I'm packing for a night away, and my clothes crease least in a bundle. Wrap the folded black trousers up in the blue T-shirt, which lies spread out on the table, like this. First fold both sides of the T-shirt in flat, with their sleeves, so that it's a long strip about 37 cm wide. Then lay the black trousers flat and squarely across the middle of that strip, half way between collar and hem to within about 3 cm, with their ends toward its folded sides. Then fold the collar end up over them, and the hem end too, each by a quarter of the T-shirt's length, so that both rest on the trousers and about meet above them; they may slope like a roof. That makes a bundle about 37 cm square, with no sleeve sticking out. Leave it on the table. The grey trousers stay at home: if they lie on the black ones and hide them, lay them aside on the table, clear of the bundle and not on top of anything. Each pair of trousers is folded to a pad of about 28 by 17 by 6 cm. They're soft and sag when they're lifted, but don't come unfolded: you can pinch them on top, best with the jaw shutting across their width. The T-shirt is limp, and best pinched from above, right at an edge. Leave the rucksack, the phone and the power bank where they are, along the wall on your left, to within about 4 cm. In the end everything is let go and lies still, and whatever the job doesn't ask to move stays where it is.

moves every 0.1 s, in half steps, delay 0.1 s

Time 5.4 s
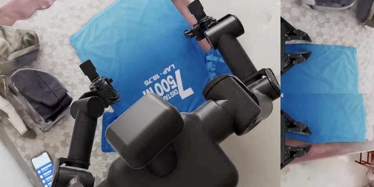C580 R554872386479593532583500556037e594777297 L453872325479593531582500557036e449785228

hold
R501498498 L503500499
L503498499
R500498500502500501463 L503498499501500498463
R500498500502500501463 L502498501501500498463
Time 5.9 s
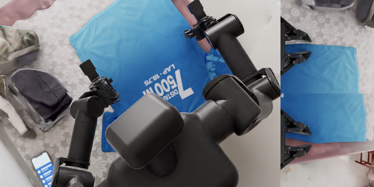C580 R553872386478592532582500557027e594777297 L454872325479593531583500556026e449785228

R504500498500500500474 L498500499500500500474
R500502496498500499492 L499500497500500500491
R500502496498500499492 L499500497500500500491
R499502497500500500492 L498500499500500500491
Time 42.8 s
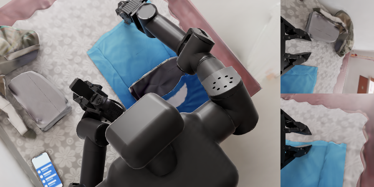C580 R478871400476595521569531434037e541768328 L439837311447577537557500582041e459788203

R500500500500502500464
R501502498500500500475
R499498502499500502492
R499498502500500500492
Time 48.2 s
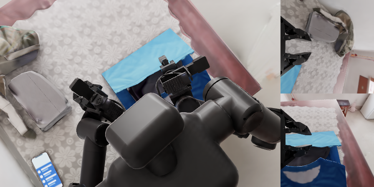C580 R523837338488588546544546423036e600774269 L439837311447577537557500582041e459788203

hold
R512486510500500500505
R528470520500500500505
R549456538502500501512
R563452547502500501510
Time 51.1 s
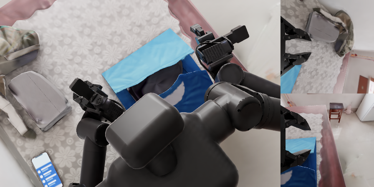C580 R552822361488588546544546423070e623751279 L439837311447577537557500582041e459788203

hold
hold
hold
hold
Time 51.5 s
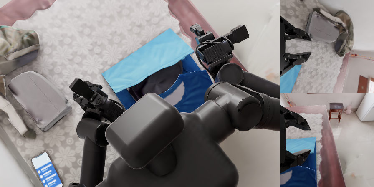C580 R552822361488588546544546423070e623751279 L439837311447577537557500582041e459788203

hold
hold
hold
hold
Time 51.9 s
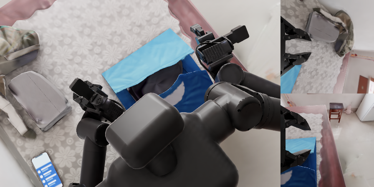C580 R553822361488588546544546423070e623751279 L439837311447577537557500582041e459788203

done
